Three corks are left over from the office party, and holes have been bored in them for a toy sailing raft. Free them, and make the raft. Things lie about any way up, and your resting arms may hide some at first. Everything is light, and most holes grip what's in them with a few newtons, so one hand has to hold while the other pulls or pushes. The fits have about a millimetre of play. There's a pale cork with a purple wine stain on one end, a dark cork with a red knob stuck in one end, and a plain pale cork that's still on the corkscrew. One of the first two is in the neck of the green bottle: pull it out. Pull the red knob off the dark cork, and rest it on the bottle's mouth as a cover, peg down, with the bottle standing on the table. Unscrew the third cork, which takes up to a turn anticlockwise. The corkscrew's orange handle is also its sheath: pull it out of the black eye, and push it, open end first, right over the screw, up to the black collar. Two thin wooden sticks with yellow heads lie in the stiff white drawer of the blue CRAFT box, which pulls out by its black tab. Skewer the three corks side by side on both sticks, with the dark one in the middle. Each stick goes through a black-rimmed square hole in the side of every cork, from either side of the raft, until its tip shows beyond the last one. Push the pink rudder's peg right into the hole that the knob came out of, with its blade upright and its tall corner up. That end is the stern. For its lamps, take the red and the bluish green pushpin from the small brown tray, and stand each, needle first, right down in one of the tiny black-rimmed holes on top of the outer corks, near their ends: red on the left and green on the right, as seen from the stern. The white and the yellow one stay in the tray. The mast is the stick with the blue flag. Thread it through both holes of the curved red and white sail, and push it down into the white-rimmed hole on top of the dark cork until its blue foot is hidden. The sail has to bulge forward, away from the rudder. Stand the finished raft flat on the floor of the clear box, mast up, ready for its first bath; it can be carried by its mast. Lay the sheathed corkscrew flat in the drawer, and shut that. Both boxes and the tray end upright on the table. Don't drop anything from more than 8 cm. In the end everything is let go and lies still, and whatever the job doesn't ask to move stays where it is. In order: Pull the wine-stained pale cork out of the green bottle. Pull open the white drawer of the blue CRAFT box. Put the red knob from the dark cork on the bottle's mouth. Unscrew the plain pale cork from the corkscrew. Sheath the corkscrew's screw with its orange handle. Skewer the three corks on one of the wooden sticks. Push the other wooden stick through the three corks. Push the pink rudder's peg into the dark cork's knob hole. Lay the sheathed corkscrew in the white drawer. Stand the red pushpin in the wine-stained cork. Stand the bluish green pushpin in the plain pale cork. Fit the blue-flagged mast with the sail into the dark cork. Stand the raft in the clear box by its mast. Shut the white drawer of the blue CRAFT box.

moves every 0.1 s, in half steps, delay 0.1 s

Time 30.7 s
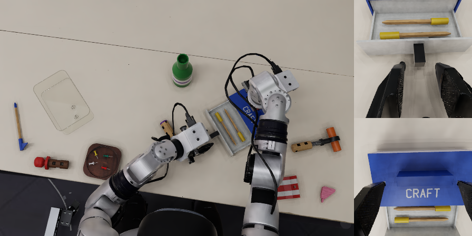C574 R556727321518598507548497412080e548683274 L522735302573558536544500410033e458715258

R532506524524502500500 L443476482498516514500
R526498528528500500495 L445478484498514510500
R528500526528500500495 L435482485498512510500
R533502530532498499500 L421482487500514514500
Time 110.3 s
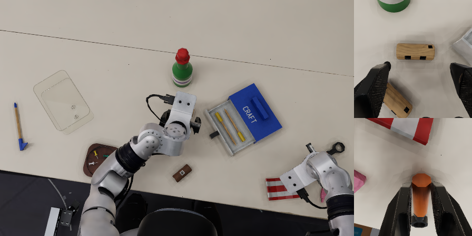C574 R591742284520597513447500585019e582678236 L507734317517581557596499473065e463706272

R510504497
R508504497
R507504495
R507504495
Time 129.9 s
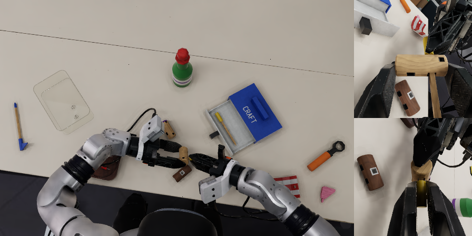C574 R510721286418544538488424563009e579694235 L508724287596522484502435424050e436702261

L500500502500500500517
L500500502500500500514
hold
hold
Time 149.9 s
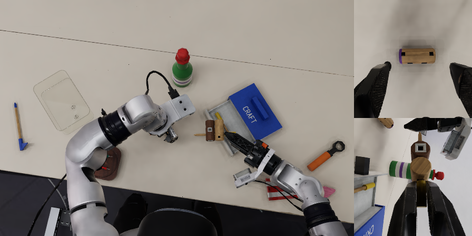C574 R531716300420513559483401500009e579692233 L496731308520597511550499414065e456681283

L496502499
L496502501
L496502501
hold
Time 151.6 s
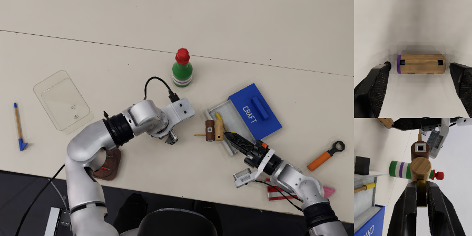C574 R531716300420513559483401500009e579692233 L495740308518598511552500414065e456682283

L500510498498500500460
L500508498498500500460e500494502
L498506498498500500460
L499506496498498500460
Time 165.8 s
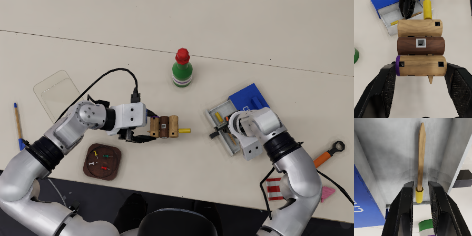C574 R534739310477596518414489450015e563680267 L490711303579562501501501400050e428672265

R501510496
R499506496
R498502498498500500484
R498500498498500500484
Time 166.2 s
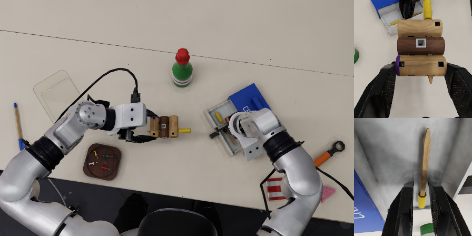C574 R535740310478596518414490450010e562679267 L490711303579562501501501400050e428672265

R500500498498500500495
hold
hold
hold
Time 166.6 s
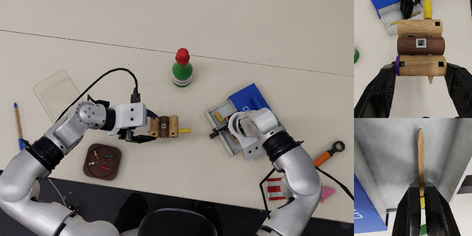C574 R535740310478596517414489450004e562679268 L490711303579562501501501400050e428672265

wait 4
R502476500500506500496
R502452500498510500496
R498444498496524501496
R491454493492534501496
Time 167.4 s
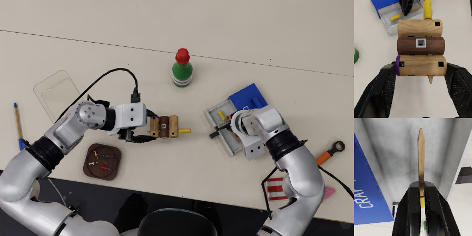C574 R536736310480596518412490454004e563677267 L490711303579562501501501400050e428672265

R490464485490542501496
R491464483490544501496
R489468479490544503496
R488472475488544504496
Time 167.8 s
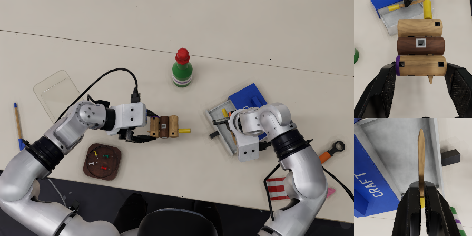C574 R536729308486597518403490477004e564675267 L490711303579562501501501400050e428672265

R484476472488544502496
R485478468488546502496
R485482464490546501496
R485484464490546501496
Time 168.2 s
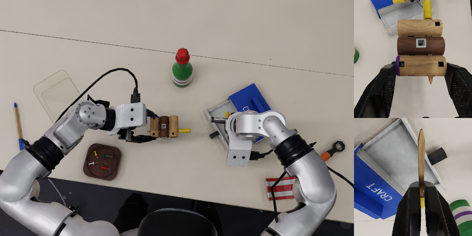C574 R535725304491598516401490505004e567673264 L490711303579562501501501400050e428672265

R484488462490546501496
R488490461488546500496
R488494459490546499496
R488496459490546499496
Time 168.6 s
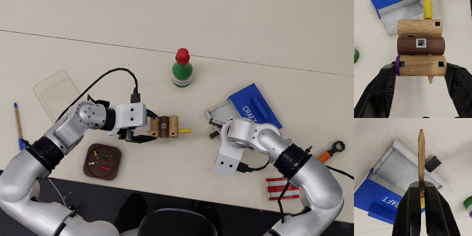C574 R533722298495599513406491532004e569672262 L490711303579562501501501400050e428672265

R490500459490546501496e503484495
R490502457490546501496e500482498
R492508457490548499496
R491514455488548500496
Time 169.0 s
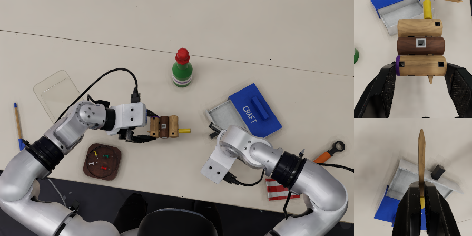C574 R531721292499600509417494556004e570670261 L490711303579562501501501400050e428672265

R492514461490546498496
R492514461490546498496
R492518463490546498496e484496515
R496522462490548499496e484498515
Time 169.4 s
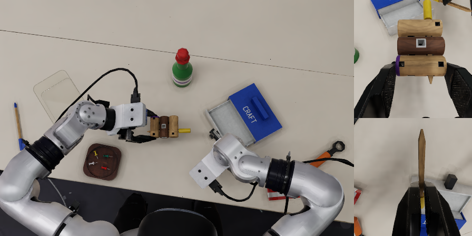C574 R529723285501600504436498576004e568670263 L490711303579562501501501400050e428672265

R497526466490548499496
R497530466490548498496
R496530472490546498496
R497530478492546499496
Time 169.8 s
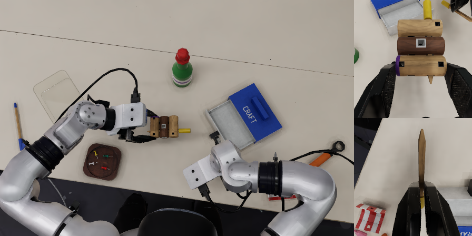C574 R528727280503600497459504591004e565672266 L490711303579562501501501400050e428672265

R498534484492548499496
R498534488492546499496
R499522496496532499496
R500520500498520500496
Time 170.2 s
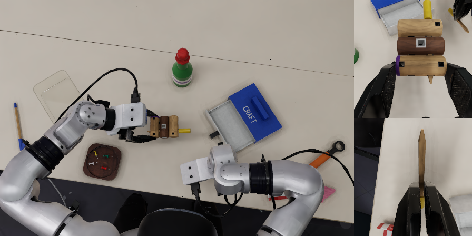C574 R528733277502600491484510598004e562678267 L490711303579562501501501400050e428672265

R498520498498512500496
R498524498498510500496
R498520500500508500496
R498518498500508502496
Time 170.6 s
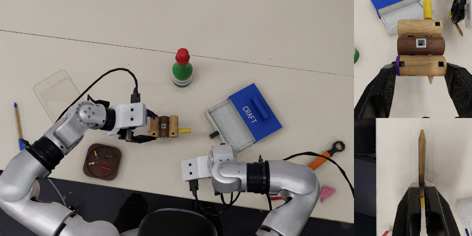C574 R528736276502599489492511599004e562681267 L490711303579562501501501400050e428672265

R498514498
R496514501
R496514503
R496512503e496502503
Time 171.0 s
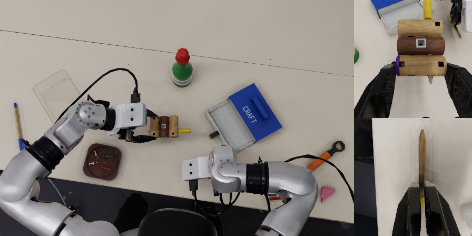C574 R528739276501599488496512599004e562683267 L490711303579562501501501400050e428672265

R498508502e496498503
R497506496
R497506496
R497504496
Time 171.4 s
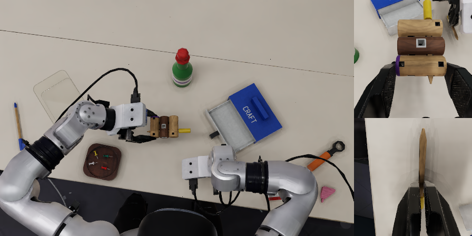C574 R528740277501599490496510599004e561683267 L490711303579562501501501400050e428672265

R497504496
R497504496
R497504496
hold
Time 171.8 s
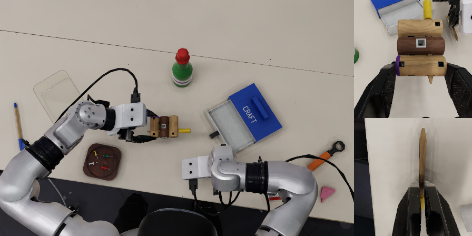C574 R528740277501599490496510599004e561683267 L490711303579562501501501400050e428672265

hold
hold
hold
R500500500498500498516
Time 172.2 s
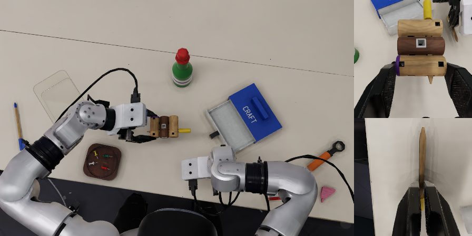C574 R528740277501599490496510599004e561684267 L490711303579562501501501400050e428672265

R500500500498500498516
R502498502500502500512
R503496504
R501496504
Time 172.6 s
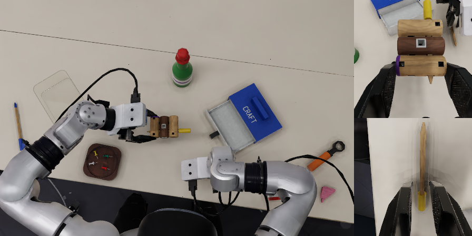C574 R528740276501599488496512599018e561684267 L490711303579562501501501400050e428672265

hold
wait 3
R501474504
R499446506
R500444502500500512500
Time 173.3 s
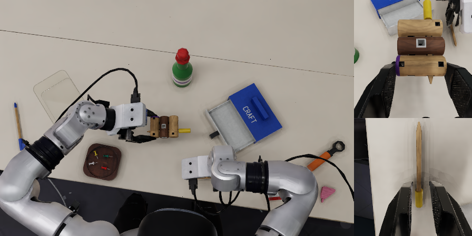C574 R528738277501600490496510599018e562682267 L490711303579562501501501400050e428672265

R501460496498500527500
R510478497499500536505
R510484497502496542505
R516490498504496544505
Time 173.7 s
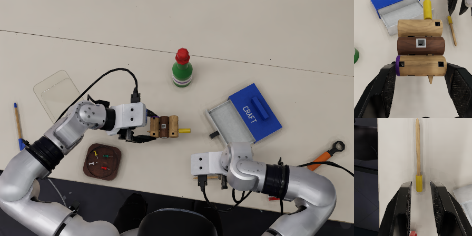C574 R531731278487599490498509600021e570678261 L490711303579562501501501400050e428672265

R518492499504494544500
R523494503507496545500
R525496504507496545500
R525500504507498545505
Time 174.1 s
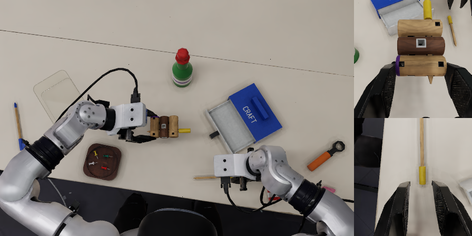C574 R537732276463593491497508600024e579678246 L490711303579562501501501400050e428672265

R527500508509498545505
R525502506509500547500
R521504505508500543500
R513500504507500531500
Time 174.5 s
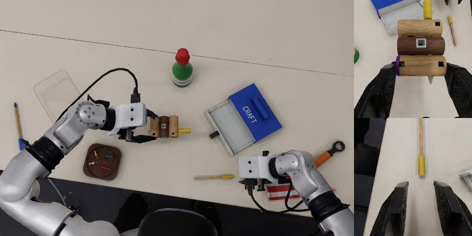C574 R542733277441580494497504600028e582679238 L490711303579562501501501400050e428672265

R509500505504500530500
R506504501503502534500
R504504499502502528500
R500502500503502520500
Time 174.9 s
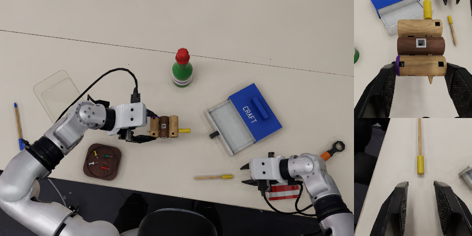C574 R543735277427568496496502600028e581683237 L490711303579562501501501400050e428672265

R492502501502502514500
R488508498500502516500
R488508498500502516500
R491504497499502510500
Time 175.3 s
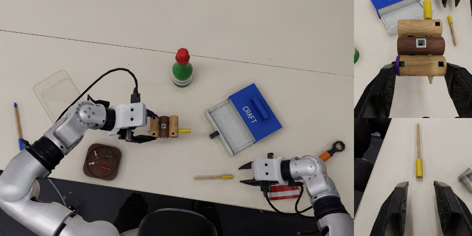C574 R542736277421561498497500600028e581686237 L490711303579562501501501400050e428672265

hold
hold
hold
hold
hold
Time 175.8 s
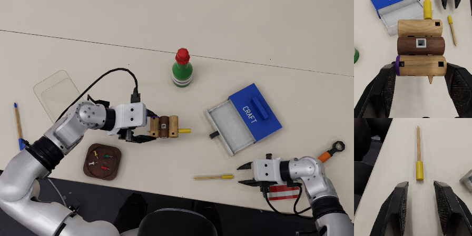C574 R541736277420559498497500600028e580688237 L490711303579562501501501400050e428672265

hold
hold
hold
R488510500500498500495
R477518497500498500495
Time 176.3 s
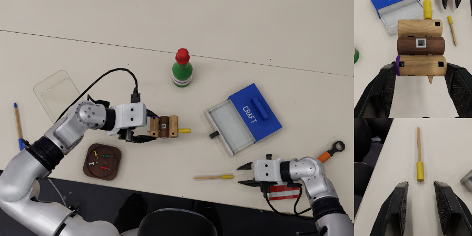C574 R541736277419559498497500600028e580688237 L490711303579562501501501400050e428672265

R473522498
R477522495500496498493
R479520495500496498493
R483518496
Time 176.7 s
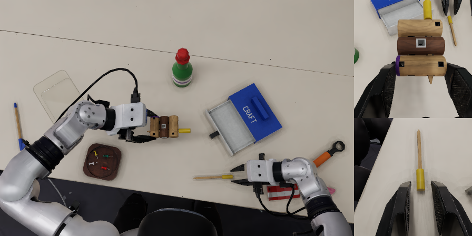C574 R537739277418558497497500600020e580690238 L490711303579562501501501400050e428672265

R485516496
R485516496
R485514496
R489512496
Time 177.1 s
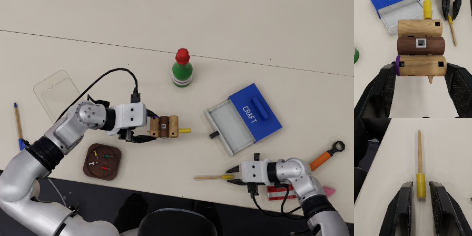C574 R534741277419558497496499600018e579691238 L490711303579562501501501400050e428672265

R491512495
R495508497
R495508497
R497506496498496498482
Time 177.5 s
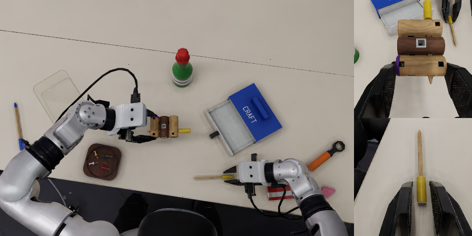C574 R533742276419558497496499600018e579692238 L490711303579562501501501400050e428672265

R499506496498496498482
R500506498498498498491
R500506498500498498491
R500506498500498498491
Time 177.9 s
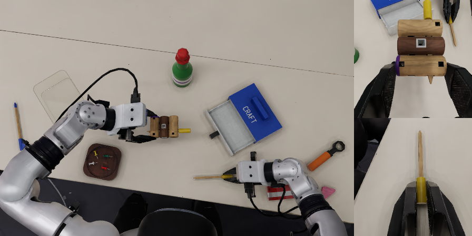C574 R533742277418558497495499600009e578692239 L490711303579562501501501400050e428672265

R502504498
R502504498
R502504498
R502504498
R502504498
R502504498
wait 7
R499480496494504501491 L500504498514508502490
R499458496492506503491 L500510498529514502490
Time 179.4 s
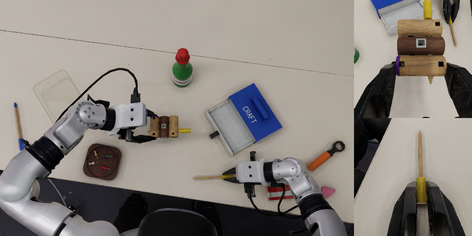C574 R533742277419558496495499600009e579692239 L490711303579562501501501400050e428672264

R496450499483514511491 L501512494541520502490
R487448506479522519491 L503510493545522501490
R487452508475528522491 L503510493545522501490
R489454508473528522491 L503512493545522501490
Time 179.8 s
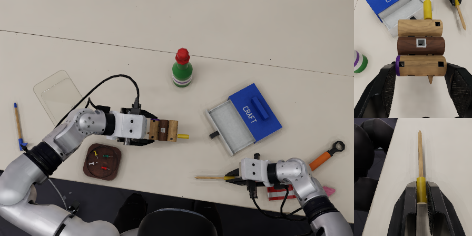C574 R533737275417556497504512599009e580688237 L489713302578562506490522403050e426672262

R487456508473528524491 L503514491545522501490
R485458508473528522491 L502514490543522502490
R485460508473530522491 L502514488543522502490
R483460509473530522491 L500514488543522502490
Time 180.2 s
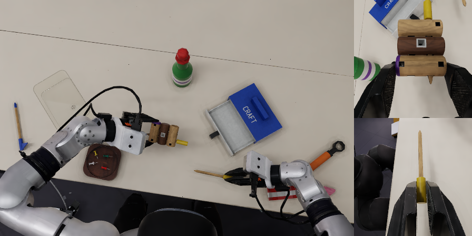C574 R532732275412547502518530594009e581686236 L489715301579560513479547414050e425673260

R483464511473530522491 L502514488543522502490
R482466513475530522491 L502514490543522502490
R478472517475528522491 L501514490543522502490
R475474520477526520491 L500514488541522502490
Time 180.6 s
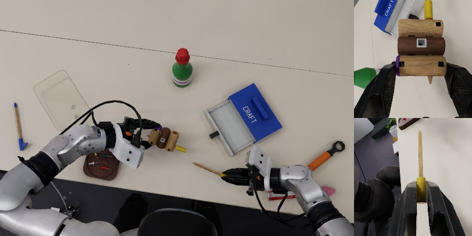C574 R530728276408539510529548582009e582684234 L489717300580557519469567432050e424674259

R475478520486518514491 L501512490533518501490
R475478520497508509491 L501508494522512501490
R479480519503504506491 L499504496516508502490
R481480519505502505491 L501504496512506500490
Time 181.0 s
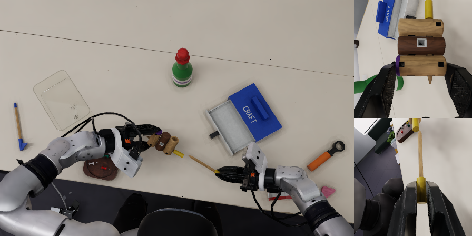C574 R526727278408535514534558574009e581685235 L489719299581554522462577449050e424675258

R482482517505502505491 L501504496510506501490
R480480517505502505491 L503504493510506499490
R482482517505502505491 L503502493510506499490
R488482514505502505491 L501502496506504499490
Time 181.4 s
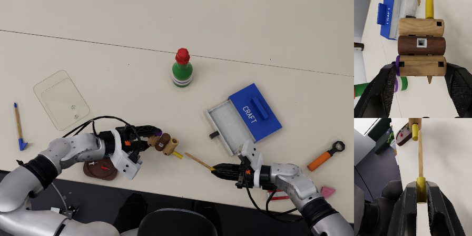C574 R523726280407535515534558574009e581686236 L489720299582553523460581456050e424675258

R494484511505502503491 L501500496
R497484509 L501502496
R495482509505500503491
R497482509505502505491
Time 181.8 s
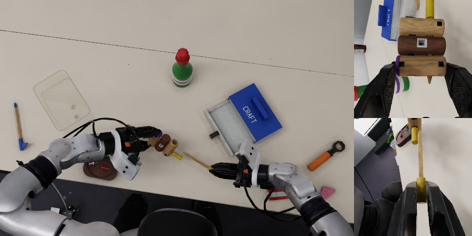C574 R522726280408535515534558574009e581686237 L489720298582552523460582458050e424675257

R498482510505502505491
R497486507505502505491
R499492504
R498496502
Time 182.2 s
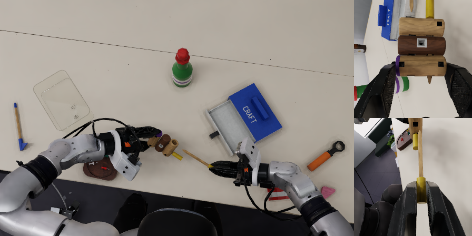C574 R522724281407533516533557575009e581686237 L489720298582552523460582458050e424676257

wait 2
R496500499
R490500498500502500491
R488500498
R486500498500504500491
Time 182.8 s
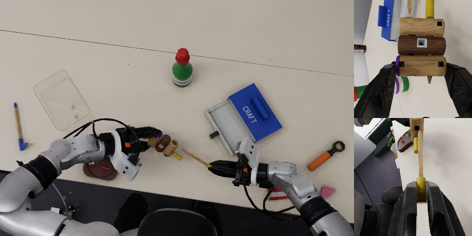C574 R521724281407533517533557575009e581686237 L489720298582552523460582458050e424676257

R484500498
R485500496
R491500497
R496500499
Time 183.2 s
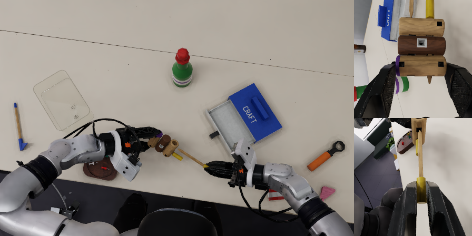C574 R519724281407533518535556575009e581686237 L489720298582552523460582458050e424676257

hold
hold
R496500501
R492500503
R489498506
